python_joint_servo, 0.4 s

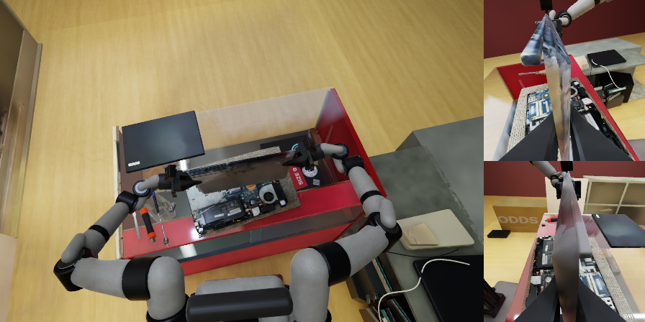R joints -42 54 -48 -69 59 -28 -92, 463 -176 226, -17 96 -21, 98 18 5, 11. L joints -40 64 -60 -91 56 -35 -65, 418 131 214, 3 -99 -14, -99 -2 -10, 10. Camera -15 -18 1162, 47 -1 -88, -5 -100 -2
right.servo_j([-0.732, 0.939, -0.831, -1.202, 1.026, -0.495, -1.614])
right.gripper.move(0.011)
left.servo_j([-0.696, 1.112, -1.044, -1.582, 0.979, -0.618, -1.139])
left.gripper.move(0.010)

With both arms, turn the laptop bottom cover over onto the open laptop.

right.servo_j([-0.764, 0.958, -0.884, -1.225, 1.162, -0.235, -1.590])
right.gripper.move(0.007)
left.servo_j([-0.722, 1.161, -1.075, -1.646, 1.177, -0.409, -1.143])
left.gripper.move(0.005)
